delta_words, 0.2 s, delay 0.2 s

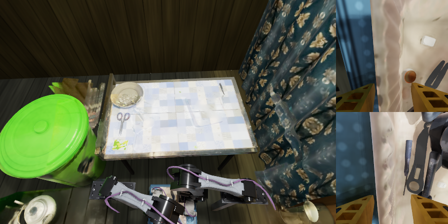R 74 1199 140, -36 92 -11, -93 -36 2, 41. L -76 1200 102, 10 98 17, 99 -8 -7, 40. Camera 926, -1 84 54, 100 1 0

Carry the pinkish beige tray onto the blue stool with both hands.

R right 7 up 15 tipright 1 L left 2 up 17 near 2 ccw 2 tipleft 1 open 1
